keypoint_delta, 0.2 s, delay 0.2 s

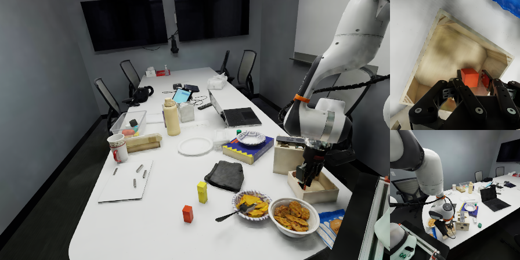R 375 589 645, -20 97 -10, -86 -22 -46, 42. Camera 630, -4 43 90, 99 10 0

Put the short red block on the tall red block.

R502511501495499496503501500
